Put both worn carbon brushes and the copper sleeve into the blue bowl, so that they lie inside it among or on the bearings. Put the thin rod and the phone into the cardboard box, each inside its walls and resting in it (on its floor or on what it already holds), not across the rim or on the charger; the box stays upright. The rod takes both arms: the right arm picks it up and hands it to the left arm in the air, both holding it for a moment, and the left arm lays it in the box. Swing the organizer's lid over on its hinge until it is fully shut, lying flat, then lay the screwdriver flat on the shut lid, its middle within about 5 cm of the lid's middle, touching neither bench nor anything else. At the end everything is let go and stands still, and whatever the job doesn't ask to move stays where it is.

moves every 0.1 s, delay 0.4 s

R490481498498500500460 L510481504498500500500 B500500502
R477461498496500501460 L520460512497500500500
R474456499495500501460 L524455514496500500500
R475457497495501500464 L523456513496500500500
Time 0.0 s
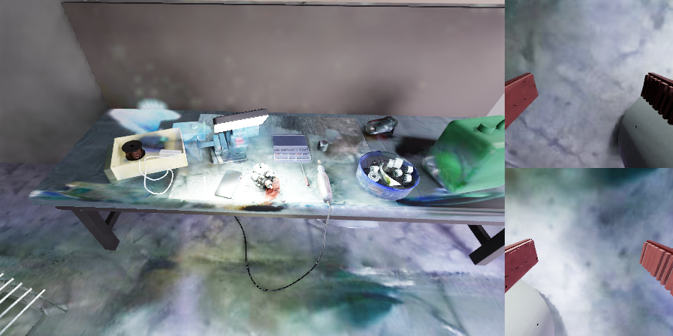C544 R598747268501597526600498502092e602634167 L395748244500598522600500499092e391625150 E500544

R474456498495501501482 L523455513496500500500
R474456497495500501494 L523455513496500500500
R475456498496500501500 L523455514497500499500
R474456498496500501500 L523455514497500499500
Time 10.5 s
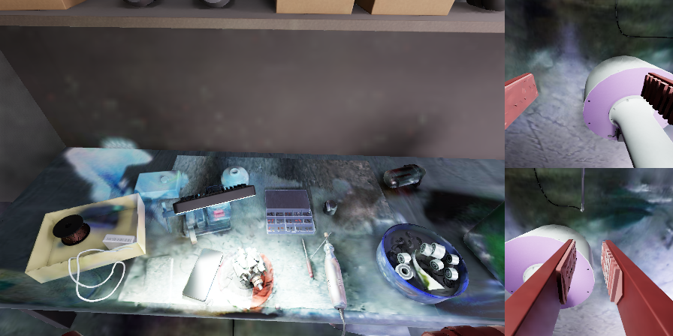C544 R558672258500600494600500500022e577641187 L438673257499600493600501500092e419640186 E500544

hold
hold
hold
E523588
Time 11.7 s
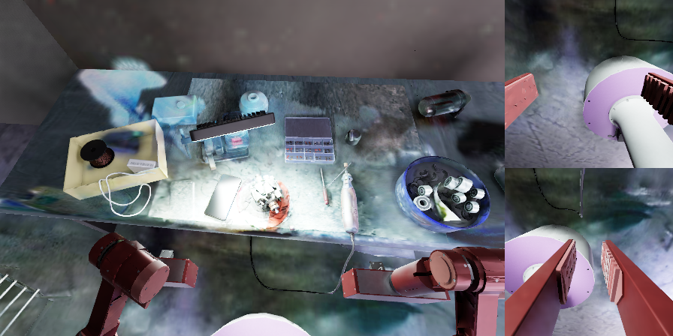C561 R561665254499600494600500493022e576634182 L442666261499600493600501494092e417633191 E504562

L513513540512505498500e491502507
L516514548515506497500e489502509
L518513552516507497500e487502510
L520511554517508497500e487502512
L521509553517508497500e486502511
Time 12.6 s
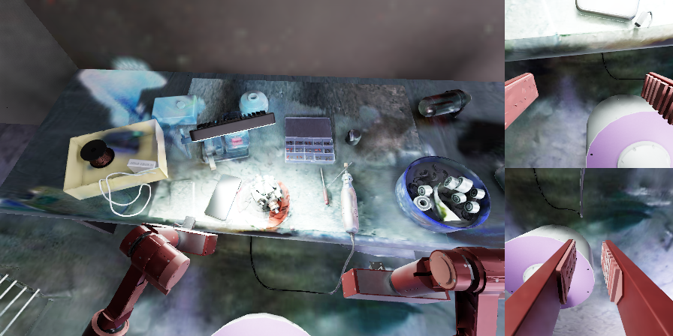C561 R561665254499600494600500493022e576634182 L453674293507596527598498480092e410635197 E504562

L506500514505503499500e495500503
L502500505e498500501
hold
hold
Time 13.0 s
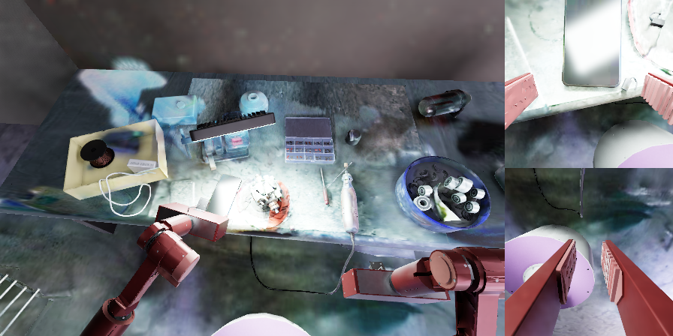C561 R561665254499600494600500493022e576634182 L460676310515589544595499469092e406635201 E504562

hold
hold
L500509505494500502500e508500517
L503520514483500506500e522498550
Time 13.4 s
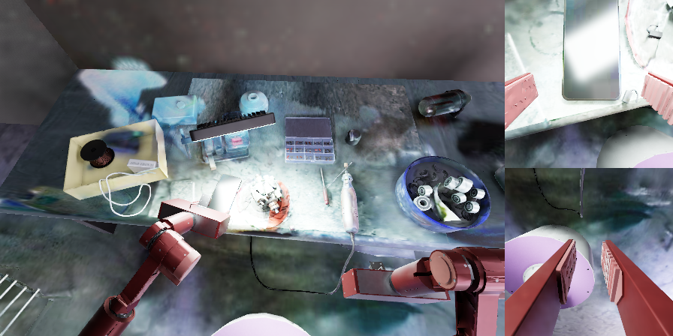C561 R561665254499600494600500493022e576634182 L461676312516587546595500467092e406635203 E504562

L506515515482500506500e525495556
L505502510493500502500e512496527
L502498503
hold
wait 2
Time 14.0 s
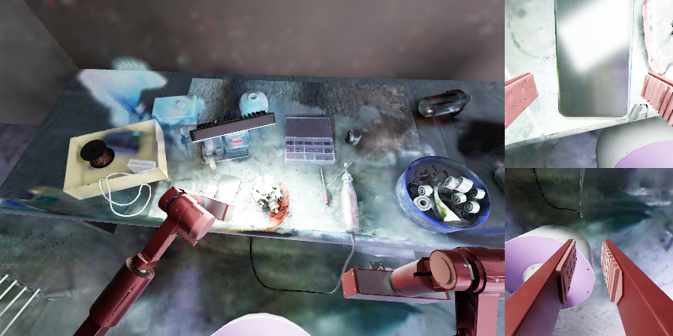C561 R561665254499600494600500493022e576634182 L463681317510595530594500467092e412634218 E505562

L500506500
L500511500
L500509499
L500505499e488500506
L500503500500500500474e488500507
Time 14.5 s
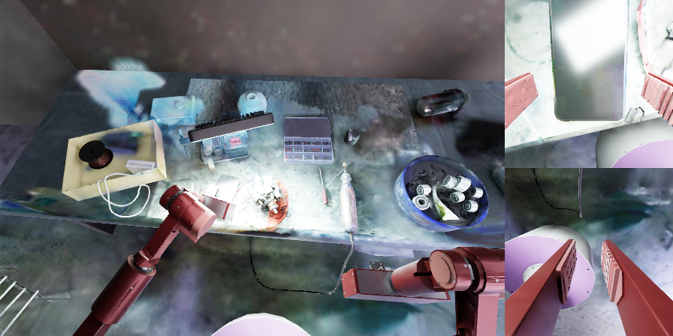C561 R561665254499600494600500493021e576634182 L463682317510595529594500467092e412634219 E505562

L498501500500500501474
L500500500500500500492
L500500500500500500491
L500500500500500500491
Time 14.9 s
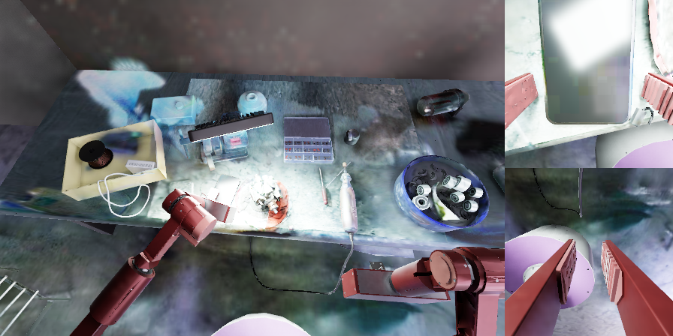C561 R561665254499600494600500493021e576634182 L462685316510595528594500467084e409634219 E505562

L500488500
L500475500
L512471516498506504490
L523471531497512508490e514482564
L508459520497514508490e502482557
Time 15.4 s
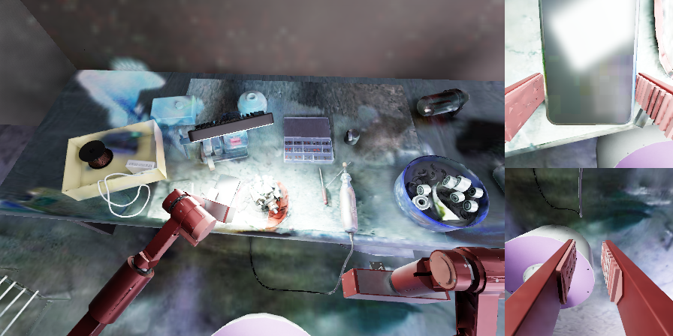C561 R561665254499600494600500493021e576634182 L462685316509595528594500467076e409633221 E505562

L487451502496514508490
L471459495495514506490
L461468492495515504490
L460466494496515502490
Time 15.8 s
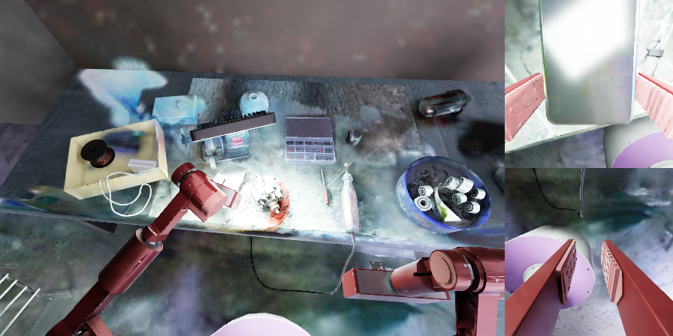C561 R561665254499600494600500493021e576634182 L467672323506597524589506456076e412630235 E505562

L464461498496516500490
L468459507497516498490
L470459514498515496490e473480531
L483477510499508497490e481487519
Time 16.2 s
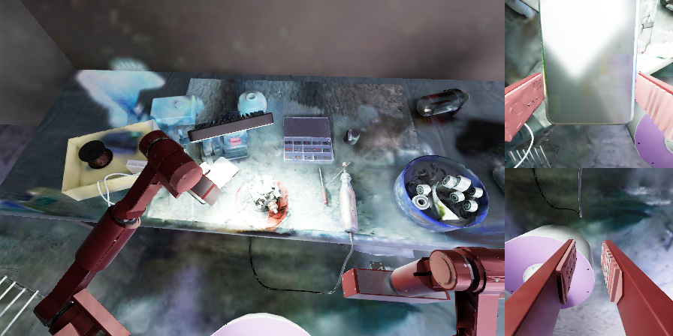C562 R561665254499600494600500493021e576634182 L454655320502599515576508436076e405625246 E505562

L494494504
hold
hold
hold
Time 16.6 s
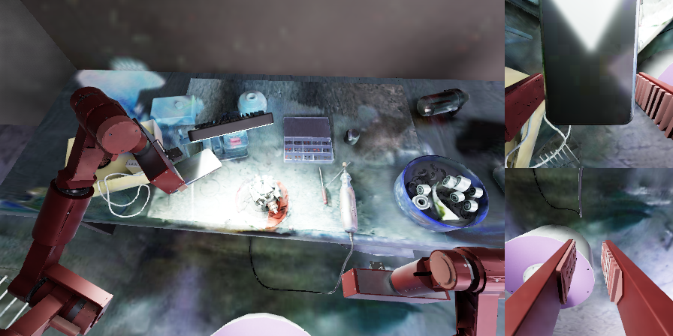C562 R561665254499600494600500493021e576634182 L441639323508599510560503420076e396620256 E505562

L498500502e500499501
L490499509e499498503
L479499518500502500490e497496506
L469498526500504500490e494494508
L461497530500505499490e493492510
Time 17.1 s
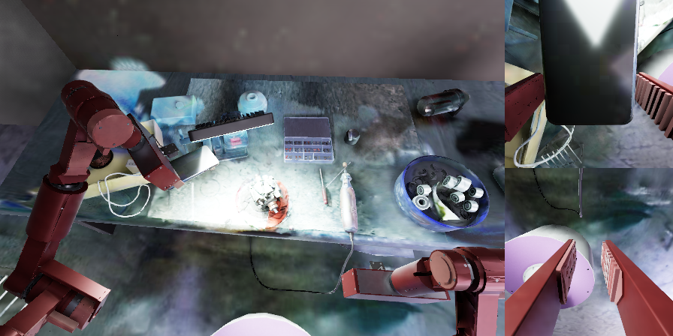C562 R561665254499600494600500493021e576634182 L440638324509599510559502420076e395619257 E505562

L455497532501505498490e492492511
L452497532501506498490e491491512
L450498530500507497490e491489513
L451499527500507496490e492489513
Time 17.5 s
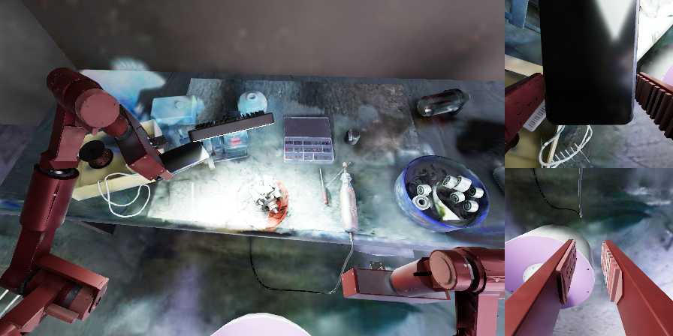C562 R561665254499600494600500493021e576634182 L430638332510599508554502416076e393617260 E505562

L453500523501508495490e492489512
L457501518501508494490e492490511
L463502514501508494490e493490510
L471502512502508494490e494492508
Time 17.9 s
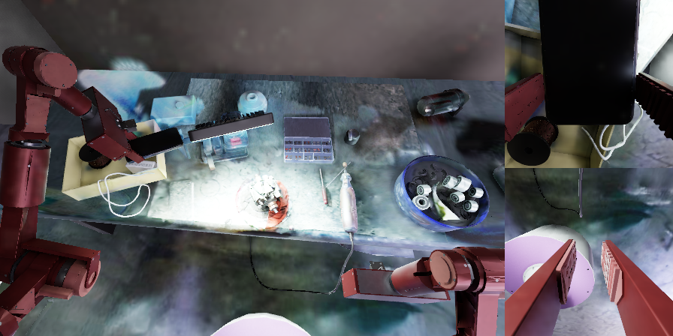C562 R561665254499600494600500493021e576634182 L409638345515599507544500410076e389613265 E505562

L478502509502506495490e495493507
L484502506502504497490e497495505
L491501503501503498490e498497503
L497501501e499498502
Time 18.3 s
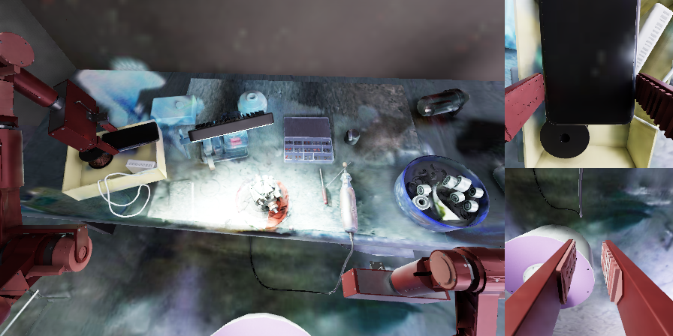C562 R561665254499600494600500493021e576634182 L391639352524597506532498405076e386609269 E505562

hold
hold
hold
hold
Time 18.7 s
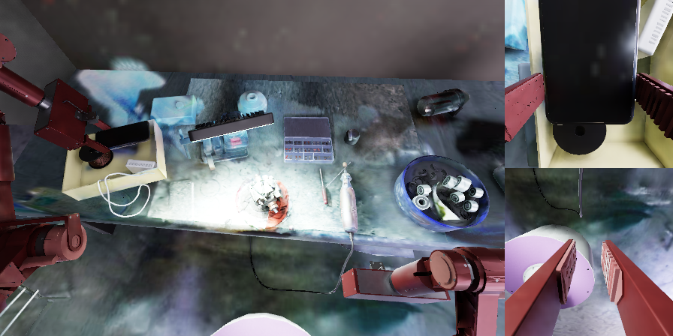C562 R561665254499600494600500493021e576634182 L385640354529595506526499403076e385607271 E505562

L499506500499500505490
L498512500498500509490
L499514499497500510490
L501514499498499506490
L502514500
L501511500
